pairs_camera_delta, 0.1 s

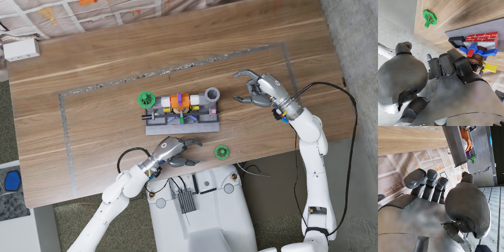R 165 -131 1095, -93 0 36, 2 100 4, 61, tips -58 -124 241, -55 -198 240, -11 -127 172, 11 -127 167, 23 -134 139. L 32 106 1232, 75 21 63, 16 -98 13, 48, tips -77 136 220, -77 198 222, -32 148 127, -13 151 125, 2 166 111. Camera 1384, 0 -16 -99

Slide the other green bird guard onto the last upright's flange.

R: grip=+2 index index_x=+0 index_y=+0 index_z=+0 | L: position x=+31 y=-4 z=+22 rotation rx=+0.0 ry=-3.2 rz=+1.5 grip=-9 thumb thumb_x=+2 thumb_y=+4 thumb_z=+0 index index_x=+2 index_y=-5 index_z=+0 ring ring_x=+0 ring_y=+0 ring_z=+0
